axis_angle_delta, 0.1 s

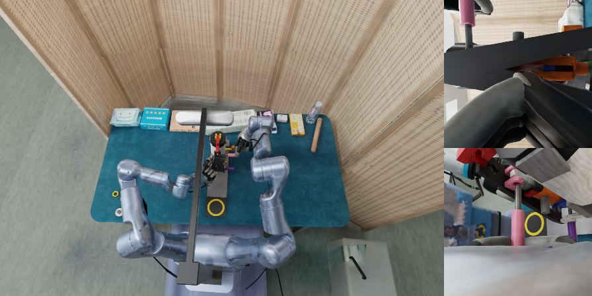R 418 -90 283, -60 51 -62, 72 0 -70, 14, tips -9 104 113, -23 115 143, -29 85 92, -45 83 82, -60 78 70. L 421 30 225, 96 -25 8, 8 0 -100, 12, tips -3 96 108, 16 108 140, 19 65 66, 34 65 59, 50 71 53. Camera -83 -48 1322, 46 2 -89, 5 -100 0

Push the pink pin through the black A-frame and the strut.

right position: 0.0 0.5 0.0; rotation: 0.10 0.68 0.73 0.1; gripper: 0.0; thumb: 0.0 0.0 0.0; index: 0.0 0.0 0.0; little: 0.0 0.0 0.0
left position: 0.0 0.0 0.0; rotation: 0.00 0.85 0.53 0.1; gripper: 0.0; thumb: 0.0 0.0 0.0; middle: 0.0 0.0 0.0; little: 0.0 0.0 0.0
